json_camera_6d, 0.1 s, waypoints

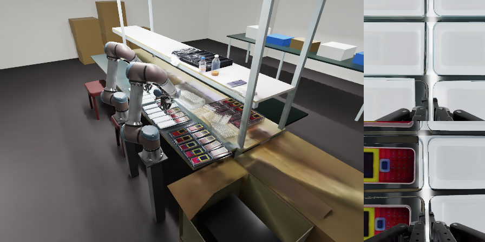R -156 -83 1979, 0 84 55, -88 26 -39, 9. L -384 -320 2355, 0 84 54, -87 27 -42, 9. Camera 1048, 0 -83 -55
{"right": {"position": [-0.156, -0.083, 1.979], "rotation": [0.469, 0.483, -0.740, -0.883, 0.258, -0.391], "gripper": 0.009}, "left": {"position": [-0.384, -0.320, 2.355], "rotation": [0.496, 0.474, -0.728, -0.868, 0.268, -0.418], "gripper": 0.009}}

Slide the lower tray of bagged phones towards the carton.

{"right": {"position": [-0.116, -0.086, 1.893], "rotation": [0.469, 0.485, -0.738, -0.883, 0.260, -0.391], "gripper": 0.000}, "left": {"position": [-0.364, -0.337, 2.308], "rotation": [0.498, 0.474, -0.726, -0.867, 0.274, -0.416], "gripper": 0.000}}
